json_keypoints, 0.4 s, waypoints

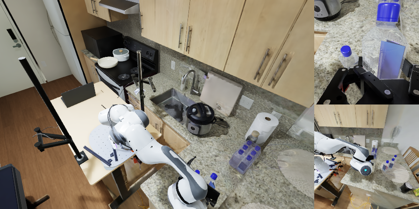R 133 -697 402, 81 15 -57, 15 -99 -5, 73. Camera -324 -783 1353, 50 56 -66, 74 -67 0
{"arm": {"points": [36.2, -715.0, 471.0, 126.0, -651.1, 404.8, 139.9, -742.6, 400.2]}}

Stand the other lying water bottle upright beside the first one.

{"arm": {"points": [-17.7, -670.6, 318.0, 98.5, -633.1, 304.5, 103.4, -685.6, 304.0]}}
